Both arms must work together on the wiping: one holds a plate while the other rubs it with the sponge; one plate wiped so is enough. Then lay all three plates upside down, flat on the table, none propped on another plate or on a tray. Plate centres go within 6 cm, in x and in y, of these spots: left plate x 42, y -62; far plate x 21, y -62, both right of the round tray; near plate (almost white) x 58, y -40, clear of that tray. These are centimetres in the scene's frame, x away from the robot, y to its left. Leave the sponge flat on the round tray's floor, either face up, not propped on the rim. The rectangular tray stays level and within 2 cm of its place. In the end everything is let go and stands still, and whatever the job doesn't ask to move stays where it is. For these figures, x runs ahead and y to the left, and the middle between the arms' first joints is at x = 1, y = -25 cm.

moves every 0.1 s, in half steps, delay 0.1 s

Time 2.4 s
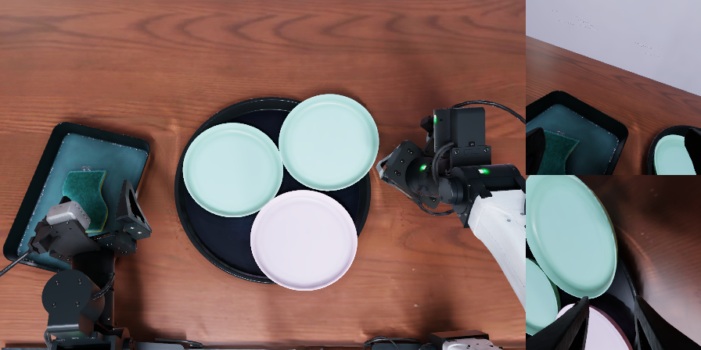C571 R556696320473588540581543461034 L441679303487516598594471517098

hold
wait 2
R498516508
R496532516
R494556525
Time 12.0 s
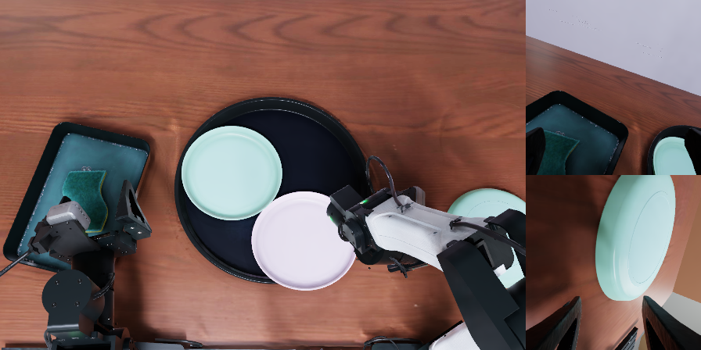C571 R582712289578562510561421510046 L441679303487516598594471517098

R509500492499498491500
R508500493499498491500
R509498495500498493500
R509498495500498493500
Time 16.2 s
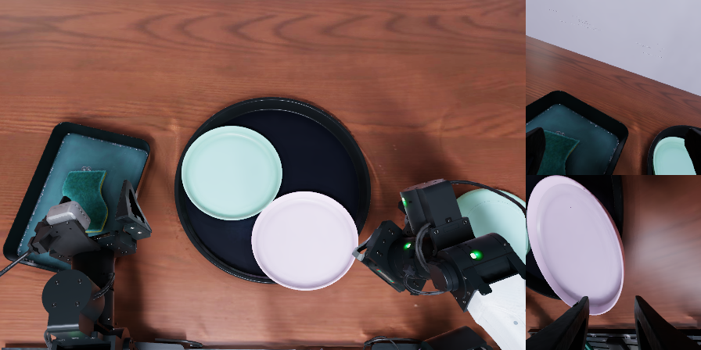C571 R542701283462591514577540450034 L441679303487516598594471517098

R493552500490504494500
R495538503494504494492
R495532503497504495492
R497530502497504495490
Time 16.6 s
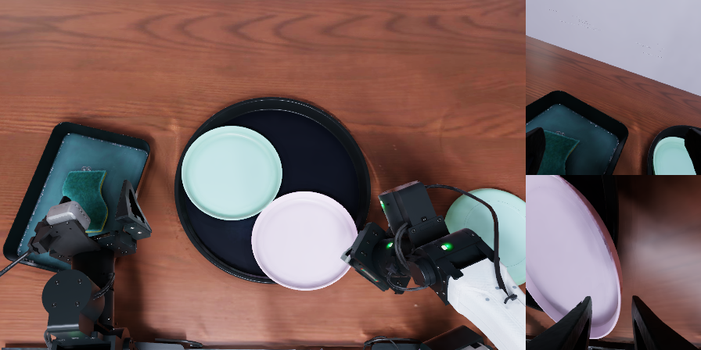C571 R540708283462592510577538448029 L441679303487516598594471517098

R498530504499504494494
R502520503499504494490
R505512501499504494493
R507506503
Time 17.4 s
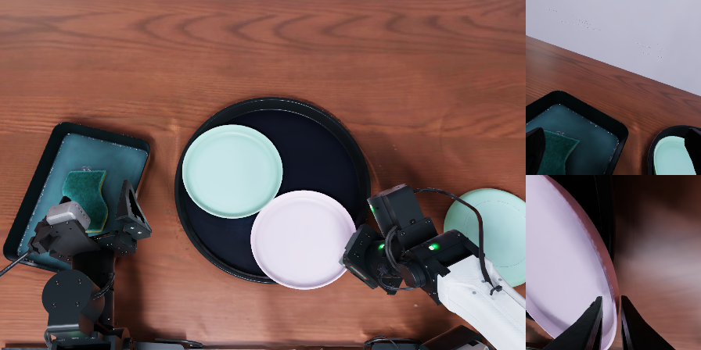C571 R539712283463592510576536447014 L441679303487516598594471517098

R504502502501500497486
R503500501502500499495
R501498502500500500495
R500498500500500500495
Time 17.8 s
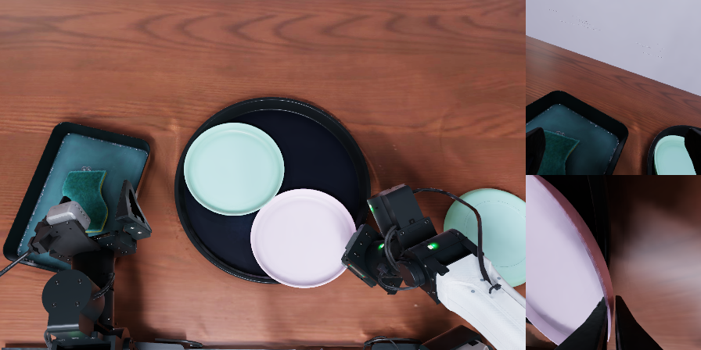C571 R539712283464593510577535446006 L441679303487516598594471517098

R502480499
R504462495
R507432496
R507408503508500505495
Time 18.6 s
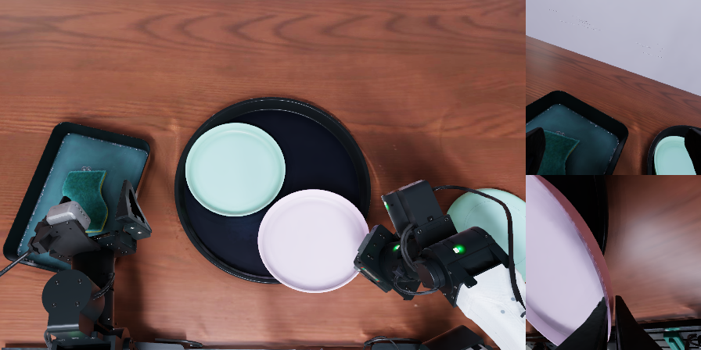C571 R542700279466594508577532445006 L441679303487516598594471517098

R494474513508498505495
R493476511508498505495
R493476511506498506495
R493476511506498506495
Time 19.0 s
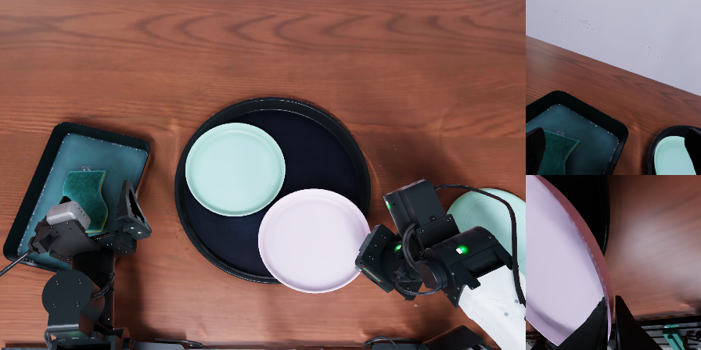C571 R542699280466594508577533445006 L441679303487516598594471517098

R494480510505498504495
R494486506
R496494500
R497496499
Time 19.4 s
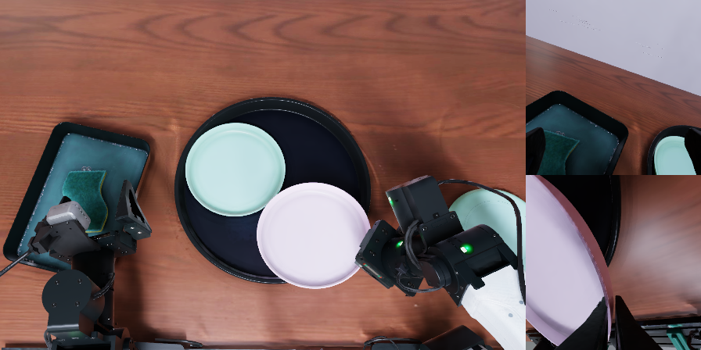C571 R542697281465593510577535447006 L441679303487516598594471517098

hold
hold
hold
hold
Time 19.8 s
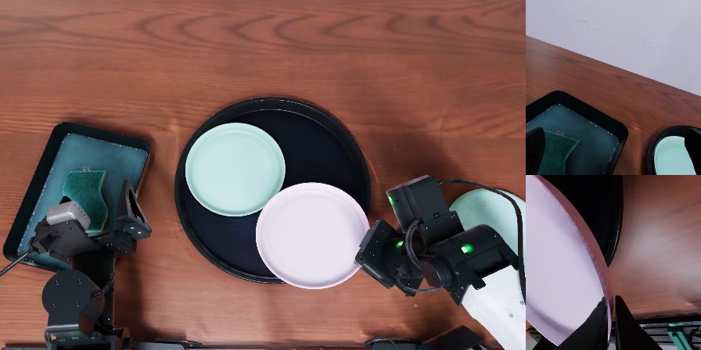C571 R542697281464593510577535447006 L441679303487516598594471517098

hold
R496486516505496501495
R493472535511490503495
R486448566523480503495
R483434585530470503495
R480434612545460501495
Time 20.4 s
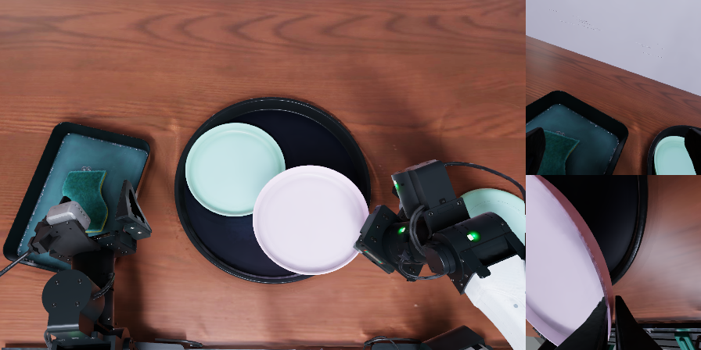C571 R540689290461591517579542455006 L441679303487516598594471517098

R477440630556450500495
R479456641563444493495
R483468640567440488495
R490478643574438479495
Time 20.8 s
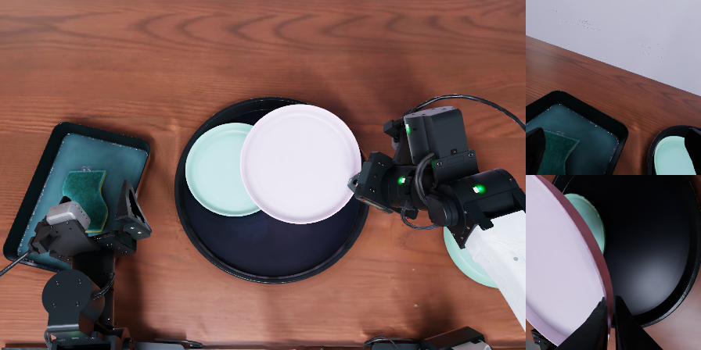C571 R537679315455581537585551491006 L441679303487516598594471517098

R494482643578438475495
R503486642584438464495
R508488639588438457495
R516490632590442449495
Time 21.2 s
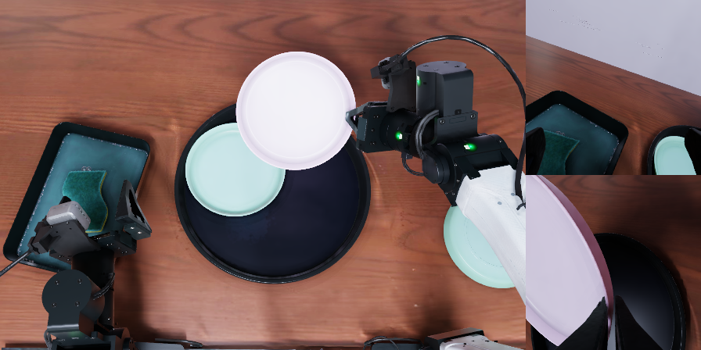C571 R538675338452566557588536532006 L441679303487516598594471517098

R522492627592446443495
R529494615592454436495
R534496608590458432495
R539498593589466426495
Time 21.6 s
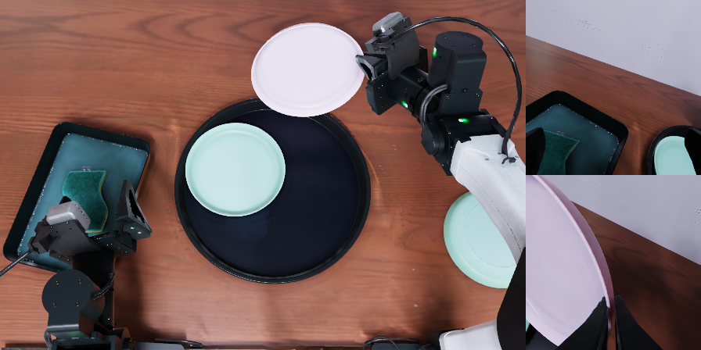C571 R544671364451541577578480560006 L441679303487516598594471517098

R542500587590472424495
R546504573587478420495
R550508565584484418495
R554512552581492417495
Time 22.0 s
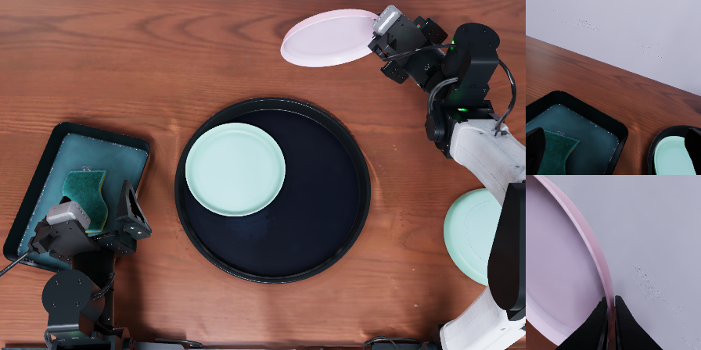C571 R553668379453516587552426542006 L441679303487516598594471517098

R554514544582496414495
R546532531571500423495
R541548522560504429495
R523572512537504452495
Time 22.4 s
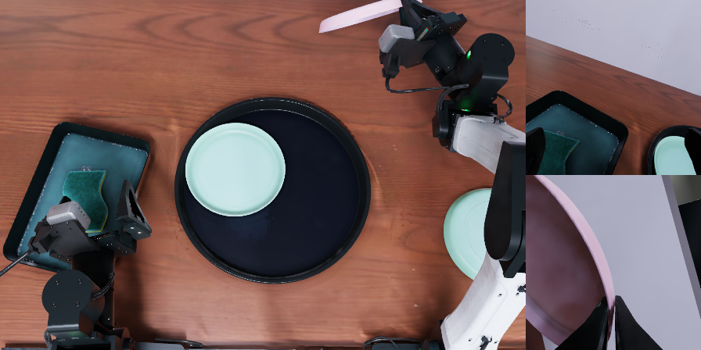C571 R563668386455494589517401502006 L441679303487516598594471517098

R510584506518502471495
R501574502505502485495
R497560499
R499548498
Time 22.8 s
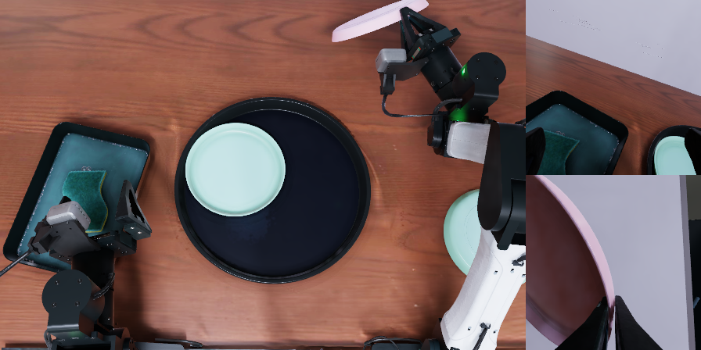C571 R564677387454492589504400493006 L441679303487516598594471517098

R499550498
R501554497
R501554497495502503495
R498542501491502501540
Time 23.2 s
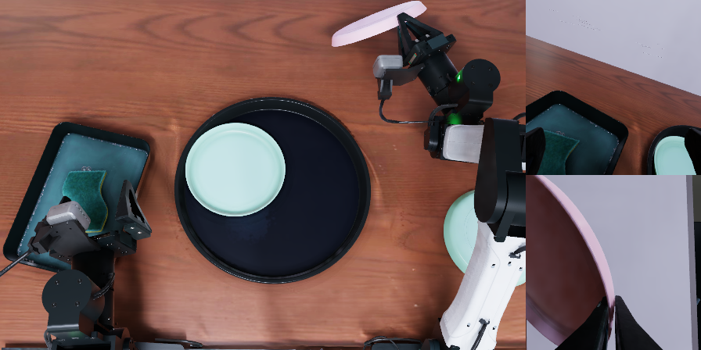C571 R564681387454491589503400492006 L441679303487516598594471517098

R497534502486502499540
R502542492472502491526
R507542480462502483500
R515538466461500474500
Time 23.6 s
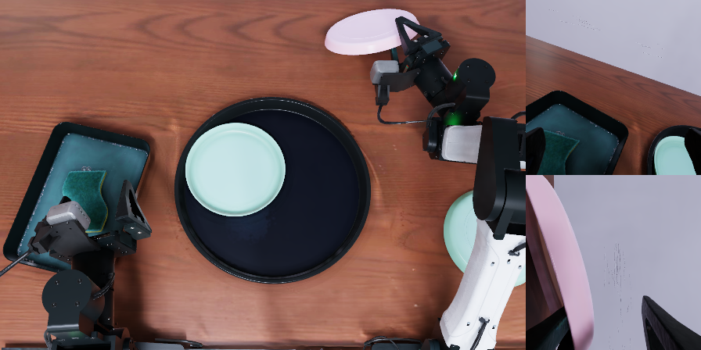C571 R564690387454506589501400507045 L441679303487516598594471517098

R518540457463500469500
R519562454467500471500
R517578458473500474500
R515582463480502482500
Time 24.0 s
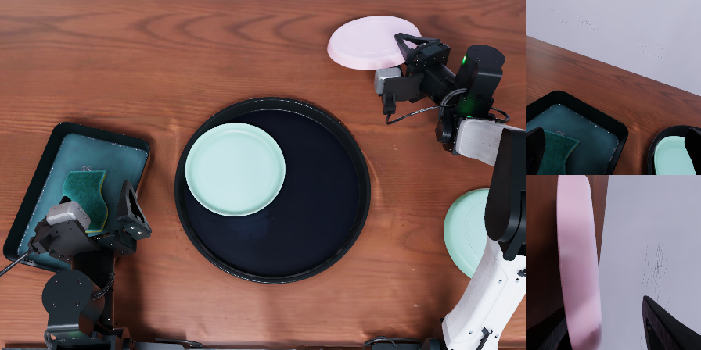C571 R567699381455534583486406531046 L441679303487516598594471517098

R515582466485502486500
R513584467485504490500
R512596465483504494500
R519588449481504495500
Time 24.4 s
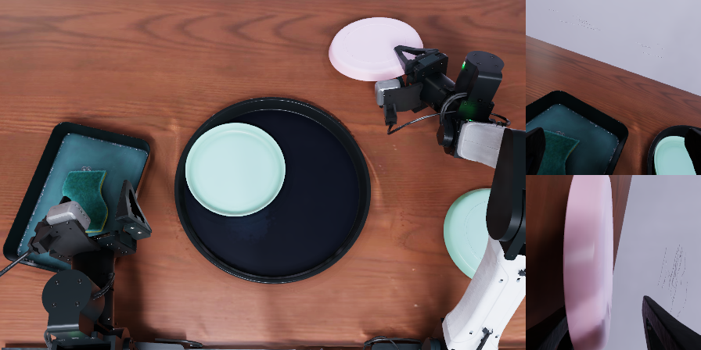C571 R568704379457539582480408533046 L441679303487516598594471517098

R525572436481504495500
R532550425481504495500
R532528421484502496500
R524496430491500496500
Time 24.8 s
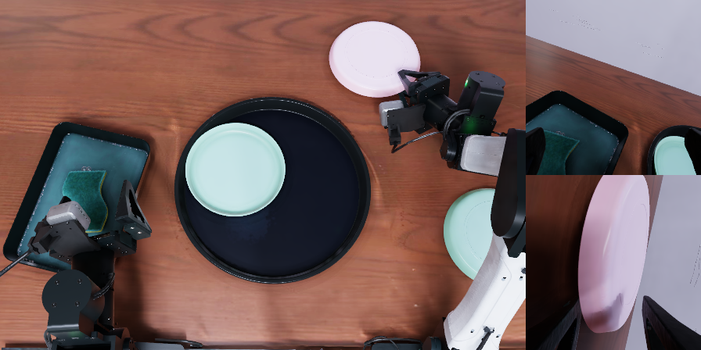C571 R573713371460547579479412542046 L441679303487516598594471517098

R516480441
R502490457
R494508466494498501500
R490518471492498502500
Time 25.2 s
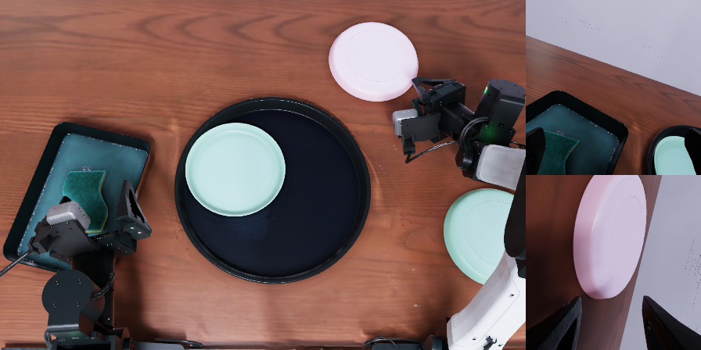C571 R577708366461547579477412541046 L441679303487516598594471517098

R491522473492500502500
R491520473492500502500
R492518475492500502500
R494512482
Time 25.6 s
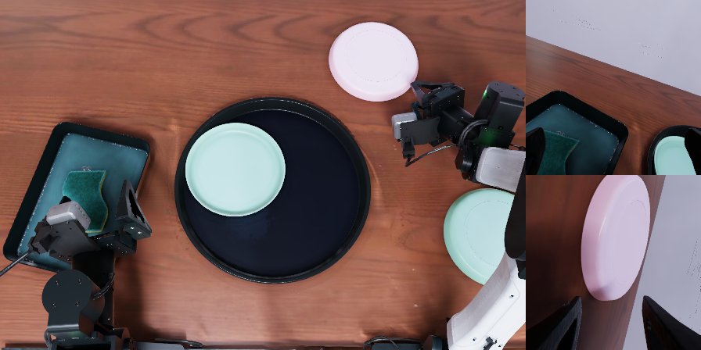C571 R577709364461549578477413543046 L441679303487516598594471517098

R495504491
R497502495
hold
hold
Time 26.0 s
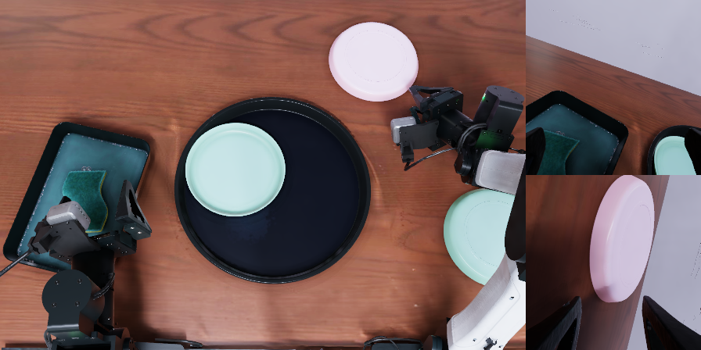C571 R576710363461549577477413544046 L441679303487516598594471517098

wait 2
R502476499 L496504498491500501500
R504450495 L495508496483498503500
R485416490488510519500 L493506492477498504500
R466396485476518538500 L493492492478498506500
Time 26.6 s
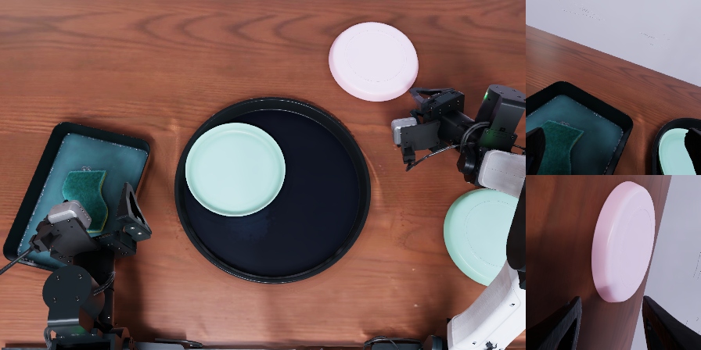C571 R576706359460553574480416550046 L441683302487526596594473520098

R439418487455534562500 L489490490470498508500
R414444493439546578500 L485496486459498510500
R403474486423560585500 L482498485454498509500
R406486479413570584500 L483494487454500509500
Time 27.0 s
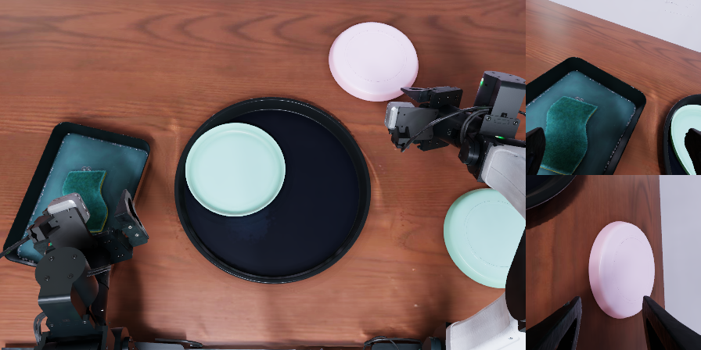C571 R562699352452562562516436576046 L439685299484549586594481528098

R412478473410578579500 L486492488453502507500
R415470474408584573500 L487492487450504506500
R419470465406590565500 L487490487451506504491
R421470461405594559500 L488490488450506502491
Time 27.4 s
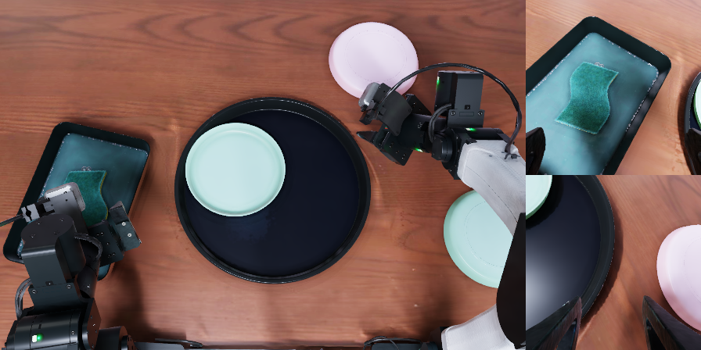C571 R546699341447573543558494581046 L436687294482574565594493533094

R425470452403598548493 L488500500462506499494
R430468449402602542493 L489510513474506499500
R434466444404606534493 L490522515478506499500
R439466441406610526500 L490526515480506498500
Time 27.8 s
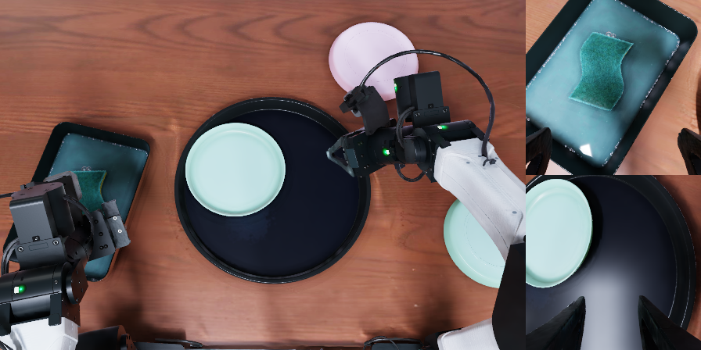C571 R533697325448582522583543536038 L434690294484587547594500533088

R438492455421598516500 L492518518490506499500
R436518475438586509500 L493510523
R449540500460560503500 L495510524
R463556515477540500500 L497516518
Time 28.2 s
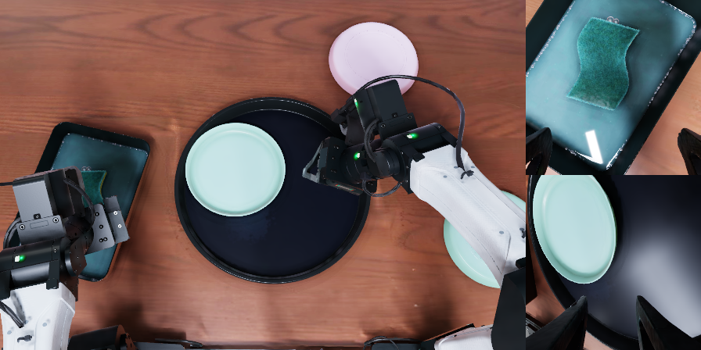C571 R522696317449585513583553485037 L433693297484589543595502532088

R484552516486524497500 L500518507
R495540508490514494500 L501518497
R500526504494508494500 L501510497
R500524507497504495500 L502508499
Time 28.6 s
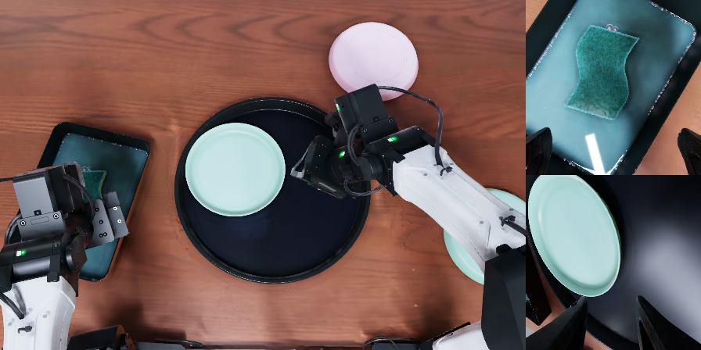C571 R520700318449585513581552475037 L433695298484589543595502532088

R500522507499502494500 L503508498
R500522507499502494500 L503508498
R500518504 L502508499
R500510504 L502506499
